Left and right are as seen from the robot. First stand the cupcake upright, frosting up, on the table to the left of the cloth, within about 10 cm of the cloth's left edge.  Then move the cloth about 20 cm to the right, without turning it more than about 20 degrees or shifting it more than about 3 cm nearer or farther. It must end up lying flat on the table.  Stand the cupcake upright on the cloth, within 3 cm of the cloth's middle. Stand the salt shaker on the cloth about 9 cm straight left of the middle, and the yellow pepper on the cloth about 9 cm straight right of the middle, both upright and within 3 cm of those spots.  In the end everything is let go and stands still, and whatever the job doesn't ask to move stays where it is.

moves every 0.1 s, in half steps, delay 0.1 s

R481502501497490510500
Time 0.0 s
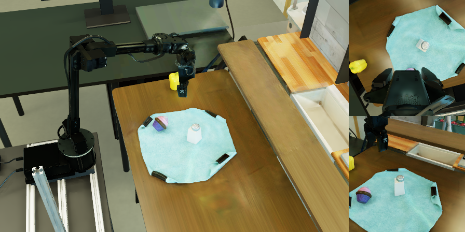C546 R514717484507600506510494599056

R463508500493482519500
R458512501491478523500
R460516502492478525500
R460520505493474528500
R465524505491474527500
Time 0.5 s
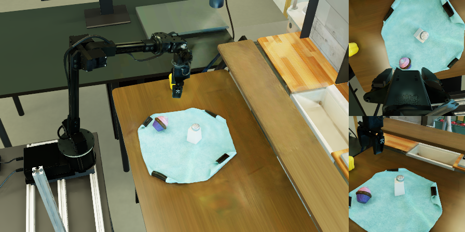C546 R506717483491600499492500600056

R469532505490474529500
R474536506490474529500
R476536505490476529500
R479538504490474529500
R485538505491474527500
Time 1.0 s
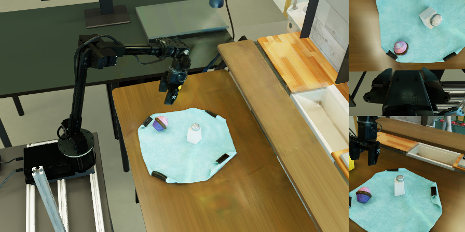C546 R499725482468593484468505595056

R488540505491474527500
R491544504491474527500
R491546504489474526500
R495546501489478523500
R496544502491480520500
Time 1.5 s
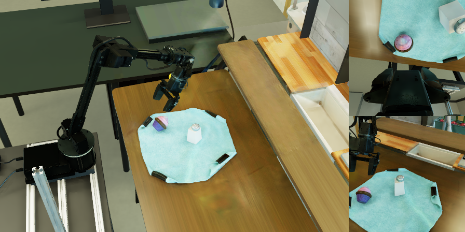C546 R496734483452582469447501585056

R497538501493484517500
R499526502495490509500
R500522500
R502520501
R501522503
